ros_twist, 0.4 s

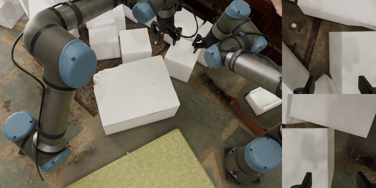R 445 -239 171, 6 17 -98, -32 -93 -18, 72. L 501 -72 172, -6 -17 -98, -32 -93 18, 70. Camera -253 -13 1106, 44 3 -90, 11 -99 2

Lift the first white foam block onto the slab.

right_twist: {linear: {x: 0.003, y: -0.002, z: -0.008}, angular: {x: -0.01, y: -0.01, z: 0.00}}
right_gripper: {position: 0.006}
left_twist: {linear: {x: 0.005, y: 0.000, z: -0.012}, angular: {x: 0.00, y: 0.00, z: 0.00}}
left_gripper: {position: 0.005}
